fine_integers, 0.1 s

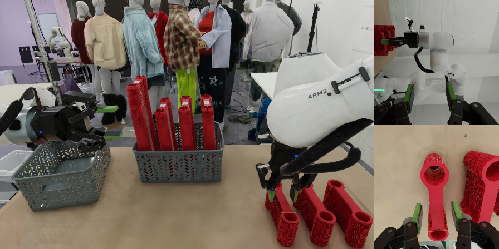R 403 -251 90, 0 -1 -100, -2 -100 1, 43. L 396 132 314, -3 -100 0, 0 0 100, 50. Camera -40 -44 507, 90 5 -42, 3 -100 -5
40273,-25057,9036,31355,-313,8,4341,39633,13196,31361,15680,-244,-172,5044

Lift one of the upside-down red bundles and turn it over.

40391,-24982,7183,31366,-308,19,4356,39635,13199,31361,15678,-251,-181,4976
